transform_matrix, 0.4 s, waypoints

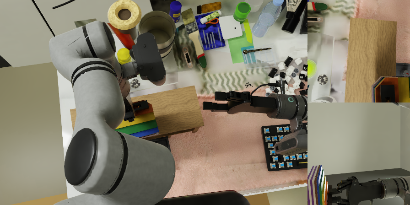R 306 -123 285, 14 96 23, 1 -23 97, 63. L 336 64 217, -5 -12 -99, -99 -13 6, 19. Camera 126 36 989, 27 -4 -96, -14 -99 0
right matrix: -0.990 0.010 0.142 0.306 0.136 -0.232 0.963 -0.123 0.042 0.973 0.228 0.285; gripper: 0.063
left matrix: 0.139 -0.989 -0.048 0.336 -0.984 -0.132 -0.120 0.064 0.113 0.064 -0.992 0.217; gripper: 0.019

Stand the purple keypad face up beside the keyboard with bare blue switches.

right matrix: -0.989 0.011 0.144 0.308 0.138 -0.240 0.961 -0.126 0.045 0.971 0.236 0.290; gripper: 0.064
left matrix: 0.574 -0.768 -0.285 0.313 -0.813 -0.490 -0.316 0.057 0.103 0.413 -0.905 0.255; gripper: 0.000
